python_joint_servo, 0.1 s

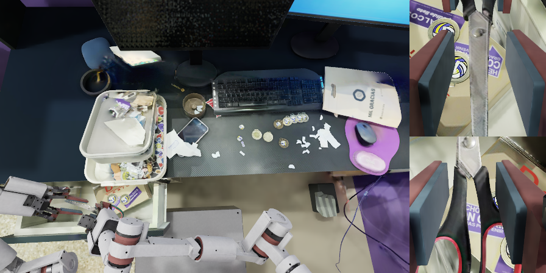R joints 136 -113 -150 -82 28 83 10, 287 274 37, 24 55 -80, 91 -41 -1, 26. L joints -100 -89 75 -122 -62 144 79, 305 322 45, -25 -63 -73, -93 38 -1, 28. Camera 347 -52 704, 25 -4 -97, -4 -100 3
right.servo_j([2.379, -1.966, -2.618, -1.427, 0.492, 1.451, 0.174])
right.gripper.move(0.026)
left.servo_j([-1.745, -1.548, 1.301, -2.134, -1.083, 2.505, 1.379])
left.gripper.move(0.028)

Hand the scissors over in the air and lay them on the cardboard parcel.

right.gripper.move(0.009)
left.servo_j([-1.737, -1.552, 1.302, -2.141, -1.077, 2.499, 1.379])
